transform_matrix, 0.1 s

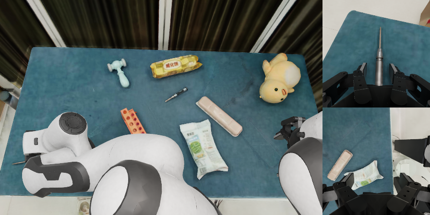R 333 -244 308, -1 1 -100, -100 0 1, 85. L 305 453 22, -18 54 -82, 95 31 0, 42. Camera 191 56 886, 38 0 -93, 10 -99 4
right matrix: 0.000 -1.000 -0.010 0.333 -1.000 0.000 0.010 -0.244 -0.010 0.010 -1.000 0.308; gripper: 0.085
left matrix: -0.257 0.949 -0.182 0.305 0.784 0.315 0.535 0.453 0.565 -0.005 -0.825 0.022; gripper: 0.042

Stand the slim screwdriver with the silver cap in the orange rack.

left matrix: -0.252 0.951 -0.179 0.305 0.786 0.309 0.536 0.453 0.565 -0.006 -0.825 0.020; gripper: 0.002
